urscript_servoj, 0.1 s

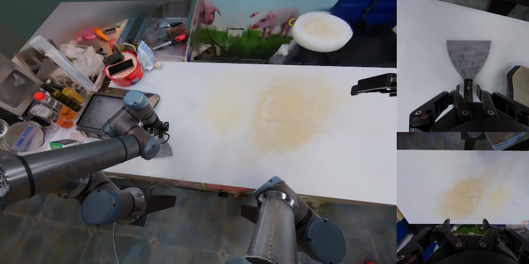R joints 46 -126 111 -95 -70 -41, 379 -408 414, 48 1 -88, -1 100 1, 88. L joints 59 -89 141 -140 -90 -43, 368 287 20, 0 0 -100, -23 97 0, 45. Camera 78 -10 752, 39 11 -91, 12 -99 -7
servoj([0.7945, -2.1987, 1.9330, -1.6561, -1.2237, -0.7092]) # right
rq_move(0) # right
servoj([1.0306, -1.5617, 2.4525, -2.4509, -1.5705, -0.7532]) # left
rq_move(124) # left

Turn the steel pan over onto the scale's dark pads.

servoj([1.0306, -1.5718, 2.4489, -2.4372, -1.5705, -0.7532]) # left
rq_move(126) # left
